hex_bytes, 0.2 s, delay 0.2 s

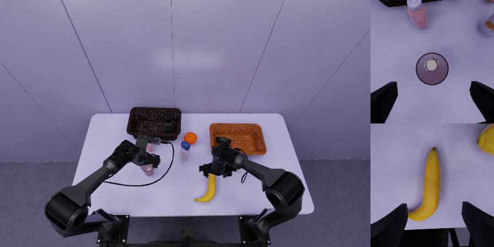R 162 939 348, 0 100 -3, 100 0 0, 74. L -165 880 388, 3 97 24, 98 2 -17, 99. Camera 1057, 2 83 56, 100 -2 0

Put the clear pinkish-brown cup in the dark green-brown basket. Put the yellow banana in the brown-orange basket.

7EE7F983F7FB8098134117D97FB8477FC80C80A004
